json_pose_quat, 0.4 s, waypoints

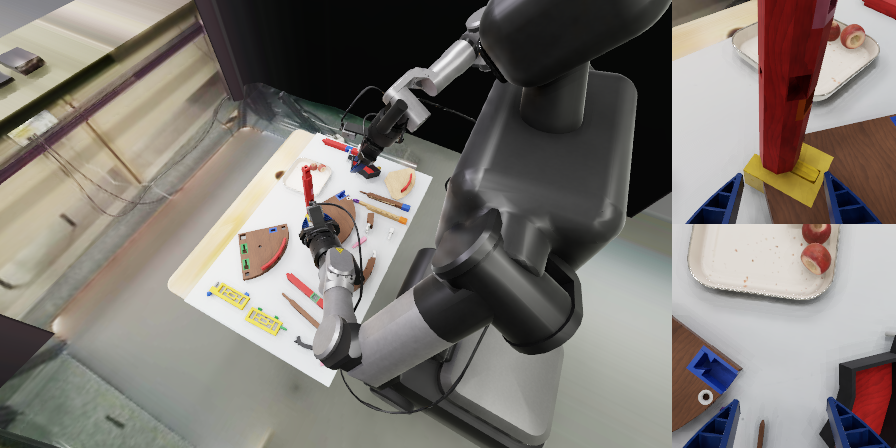R 380 -217 118, 43 10 -90, 20 -98 -1, 51. L 418 0 56, 62 -65 -44, -68 -73 10, 47. Camera 104 436 910, 24 -45 -86, -88 -47 0
{"right": {"position": [0.380, -0.217, 0.118], "rotation": [0.029, -0.969, -0.097, -0.226], "gripper": 0.051}, "left": {"position": [0.418, 0.000, 0.056], "rotation": [0.234, 0.799, -0.287, 0.473], "gripper": 0.047}}

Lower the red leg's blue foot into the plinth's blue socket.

{"right": {"position": [0.414, -0.273, 0.113], "rotation": [0.019, -0.975, -0.066, -0.213]}, "left": {"position": [0.421, 0.003, 0.057], "rotation": [0.235, 0.799, -0.283, 0.476], "gripper": 0.046}}
